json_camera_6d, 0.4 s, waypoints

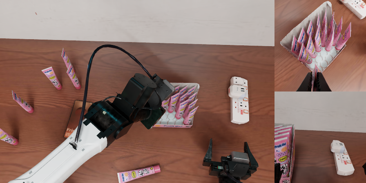R 272 161 680, 16 -86 49, 98 7 -20, 96. L 58 37 690, 52 -8 85, 65 68 -33, 5. Camera 878, 0 -44 -90
{"right": {"position": [0.272, 0.161, 0.680], "rotation": [-0.142, -0.513, -0.847, 0.977, 0.067, -0.204], "gripper": 0.096}, "left": {"position": [0.058, 0.037, 0.690], "rotation": [0.549, -0.729, -0.409, 0.654, 0.679, -0.333], "gripper": 0.005}}

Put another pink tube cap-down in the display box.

{"right": {"position": [0.272, 0.161, 0.680], "rotation": [-0.141, -0.512, -0.847, 0.977, 0.066, -0.203], "gripper": 0.096}, "left": {"position": [0.099, 0.013, 0.701], "rotation": [0.608, -0.657, -0.445, 0.546, 0.753, -0.366], "gripper": 0.000}}
